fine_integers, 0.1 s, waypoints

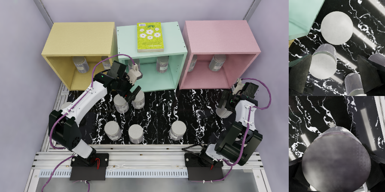R 269 -461 102, 48 -16 -86, -36 -93 -3, 81. L 323 96 176, 33 -48 -81, -80 -59 2, 86. Camera -144 4 974, 49 1 -87, 0 -100 -1
26850,-46073,10225,29148,-5481,8001,8116,32320,9566,17642,24444,-12225,7760,8640

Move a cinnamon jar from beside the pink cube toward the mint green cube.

29219,-39994,13070,28236,-6332,8714,4944,32103,10156,20315,25301,-10355,9886,8675
